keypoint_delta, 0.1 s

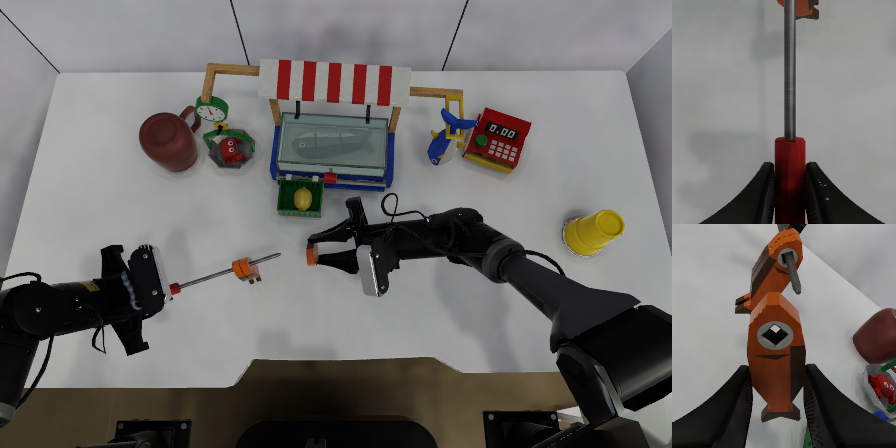R -25 652 172, -94 34 0, -21 -56 81, 28. L -257 636 101, 28 93 25, 31 16 -94, 16. Camera 757, 0 95 31, 100 0 0

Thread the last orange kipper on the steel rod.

R497503513498488493499497485 L510502513494497513505502484
